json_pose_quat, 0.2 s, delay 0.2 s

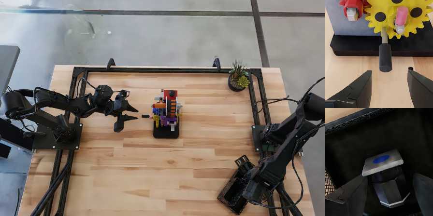R -178 -343 23, 4 -3 -100, -86 -52 -2, 39. L 94 144 72, -1 -87 -50, -100 1 0, 29. Camera -300 14 1030, 41 1 -91, 1 -100 0
{"right": {"position": [-0.178, -0.343, 0.023], "rotation": [0.002, 0.871, -0.491, 0.023], "gripper": 0.039}, "left": {"position": [0.094, 0.144, 0.072], "rotation": [0.355, 0.611, -0.614, 0.351], "gripper": 0.029}}

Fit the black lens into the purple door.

{"right": {"rotation": [0.003, 0.870, -0.492, 0.023], "gripper": 0.000}, "left": {"rotation": [0.355, 0.611, -0.614, 0.352], "gripper": 0.030}}
